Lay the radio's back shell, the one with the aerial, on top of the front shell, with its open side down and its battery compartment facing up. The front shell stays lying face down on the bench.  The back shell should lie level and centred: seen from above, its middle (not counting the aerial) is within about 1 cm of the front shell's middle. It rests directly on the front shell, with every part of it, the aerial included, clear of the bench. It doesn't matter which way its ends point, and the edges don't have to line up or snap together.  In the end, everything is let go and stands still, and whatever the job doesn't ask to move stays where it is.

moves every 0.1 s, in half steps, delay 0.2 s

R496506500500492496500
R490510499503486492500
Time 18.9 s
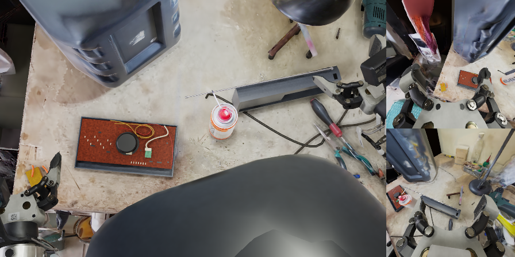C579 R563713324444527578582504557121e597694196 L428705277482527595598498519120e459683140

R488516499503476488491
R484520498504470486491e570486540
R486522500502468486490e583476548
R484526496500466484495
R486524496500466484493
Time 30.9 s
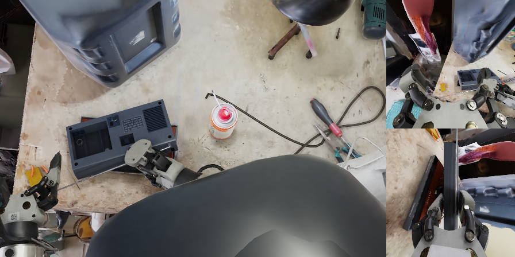C579 R469750283416530545488409539036e590694269 L428705277482527595598498519120e459683140

hold
hold
R500500498500500498540
R500500498500500498540
R500500498500500500540
R502502500500500500525
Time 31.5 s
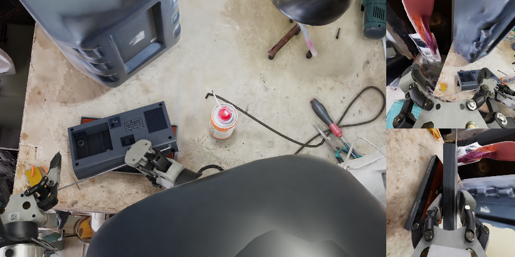C579 R469750282416530545488409539050e590694269 L428705277482527595598498519120e459683140

R502502500500500500510
hold
hold
hold
hold
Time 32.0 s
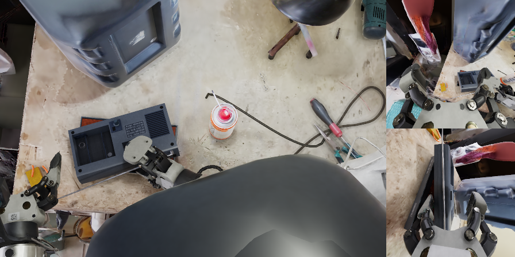C579 R469750282416530545488409539084e590694269 L428705277482527595598498519120e459683140

R507502491
R512500481
R519502472
R522500468
R530500467
R538498468
R548490471498500498505
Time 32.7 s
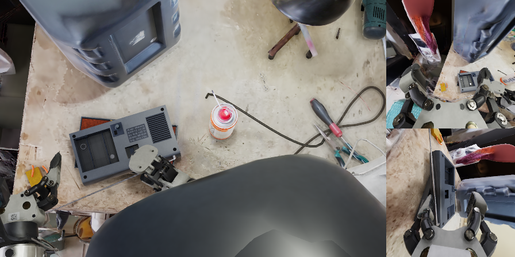C579 R472750277416529545489408538084e593694268 L428705277482527595598498519120e459683140

R549482476498500498505
R538484482
R542466485498500500511e548482489
R550444486500502500511e562470489
R535460492500502500507
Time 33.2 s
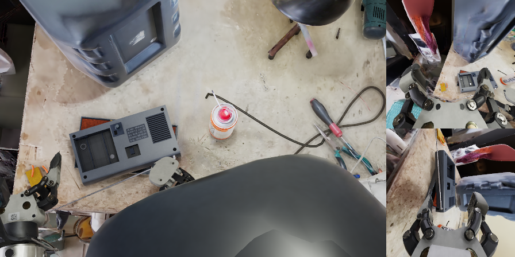C579 R482746271416530545488409539090e601691266 L428705277482527595598498519120e459683140

R512486497
hold
hold
hold
hold
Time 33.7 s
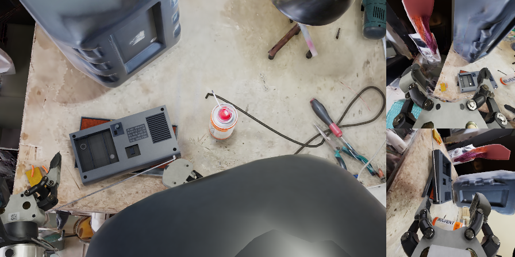C579 R488740270416530545488408539098e608688265 L428705277482527595598498519120e459683140

hold
hold
hold
hold
hold
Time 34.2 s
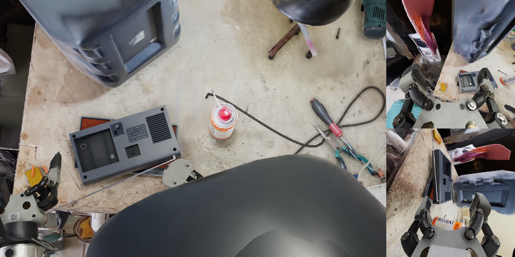C579 R488740270416530545488408539098e608688265 L428705277482527595598498519120e459683140

hold
hold
hold
hold
hold
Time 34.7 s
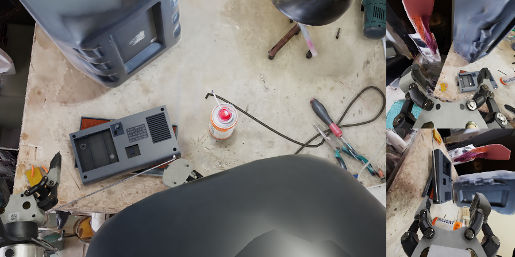C579 R488740270416530545488408539098e608688265 L428705277482527595598498519120e459683140

done
